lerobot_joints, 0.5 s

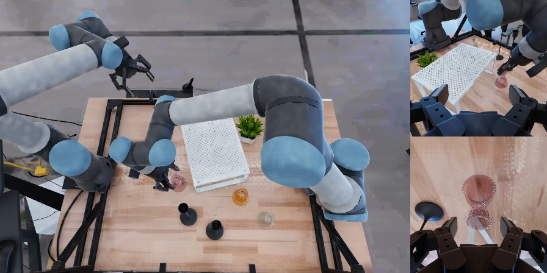R joints -201 -52 84 -95 -91 -2, -31 121 102, -7 -45 -89, 99 -14 0, 61. L joints -108 -97 121 -87 -149 121, 249 227 305, -64 -62 -45, -70 72 0, 85. Camera -283 -15 1031, 42 2 -91, 1 -100 -1
{"right_j1.pos": -201.2, "right_j2.pos": -51.8, "right_j3.pos": 84.0, "right_j4.pos": -95.1, "right_j5.pos": -90.7, "right_j6.pos": -1.6, "right_grip.pos": 72, "left_j1.pos": -108.0, "left_j2.pos": -97.1, "left_j3.pos": 121.5, "left_j4.pos": -86.8, "left_j5.pos": -149.2, "left_j6.pos": 121.4, "left_grip.pos": 100}

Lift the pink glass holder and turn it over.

{"right_j1.pos": -201.2, "right_j2.pos": -51.7, "right_j3.pos": 85.7, "right_j4.pos": -97.0, "right_j5.pos": -90.7, "right_j6.pos": -1.7, "right_grip.pos": 22, "left_j1.pos": -108.0, "left_j2.pos": -97.1, "left_j3.pos": 121.5, "left_j4.pos": -86.8, "left_j5.pos": -149.2, "left_j6.pos": 121.4, "left_grip.pos": 100}
